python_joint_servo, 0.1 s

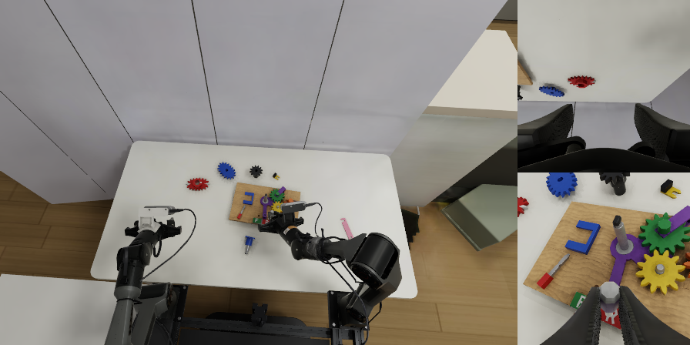R joints 57 99 -31 44 -30 -8, 285 -45 109, 69 38 -61, 29 -92 -26, 13. L joints 11 43 -24 -5 33 9, 220 325 186, 68 5 -73, -6 100 1, 69. Camera -95 6 1091, 49 0 -87, 3 -100 1
right.servo_j([0.996, 1.721, -0.546, 0.765, -0.529, -0.131])
right.gripper.move(0.013)
left.servo_j([0.185, 0.742, -0.417, -0.090, 0.580, 0.152])
left.gripper.move(0.069)

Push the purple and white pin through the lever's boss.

right.servo_j([1.036, 1.785, -0.584, 0.747, -0.651, -0.298])
right.gripper.move(0.000)
